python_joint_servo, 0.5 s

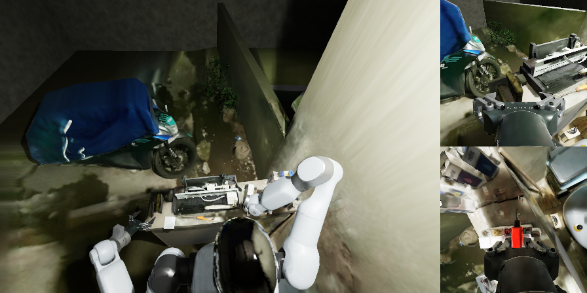R joints 63 75 -124 133 -58 26 -35, 354 -188 117, 33 -15 -93, -84 41 -36, 28. L joints 110 -68 -90 -114 -14 28 68, 305 456 135, 76 -32 -57, -38 -92 1, 102. Camera -46 65 1226, 62 -4 -79, -3 -100 3
right.servo_j([1.107, 1.309, -2.170, 2.321, -1.006, 0.448, -0.606])
right.gripper.move(0.028)
left.servo_j([1.919, -1.191, -1.566, -1.990, -0.238, 0.489, 1.185])
left.gripper.move(0.102)

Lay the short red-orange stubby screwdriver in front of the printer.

right.servo_j([1.000, 1.428, -2.006, 2.361, -1.063, 0.479, -0.716])
right.gripper.move(0.000)
